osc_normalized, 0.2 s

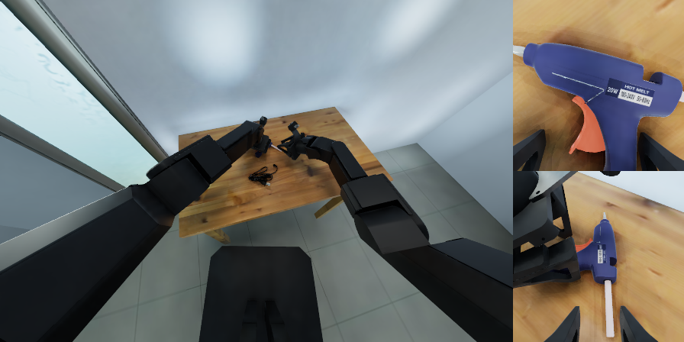R 660 -79 63, 51 68 -52, 80 -60 -1, 29. L 684 24 15, 30 -13 -94, -40 -92 0, 70. Base. Camera 218 25 585, 51 1 -86, 1 -100 0

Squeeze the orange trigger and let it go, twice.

[0.000, 0.000, 0.000, 0.000, 0.000, 0.000, 0.39, 0.004, -0.008, 0.006, 0.000, 0.000, 0.000, -0.43, 0.000, 0.000, 0.000]
